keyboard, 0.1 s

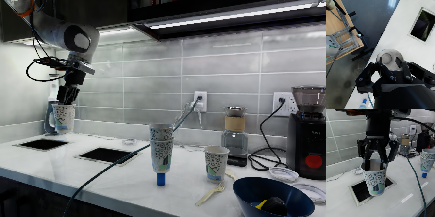R -407 77 743, -34 94 -5, -9 2 100, 50. Camera 327, 0 10 99, 100 0 0

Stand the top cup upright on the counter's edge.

> a14 f11 w4 x1
